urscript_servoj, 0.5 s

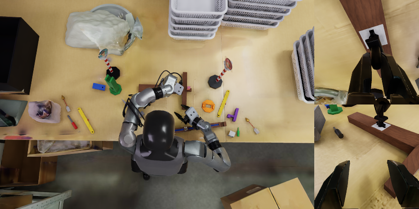R joints 4 -47 19 -20 31 1 29, 215 -84 64, 54 77 -34, 79 -60 -10, 49. L joints -102 10 -94 37 -5 47 -77, 331 15 74, 9 20 -98, -95 31 -3, 12. Camera -48 9 1340, 21 2 -98, 10 -100 0
servoj([0.0621, -0.8196, 0.3251, -0.3534, 0.5452, 0.0258, 0.4978]) # right
rq_move(103) # right
servoj([-1.7764, 0.1747, -1.6353, 0.6381, -0.0797, 0.8213, -1.3385]) # left
rq_move(219) # left

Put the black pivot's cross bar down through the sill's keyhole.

rq_move(100) # right
servoj([-1.7643, 0.1621, -1.6414, 0.6427, -0.0777, 0.8223, -1.3247]) # left
rq_move(255) # left
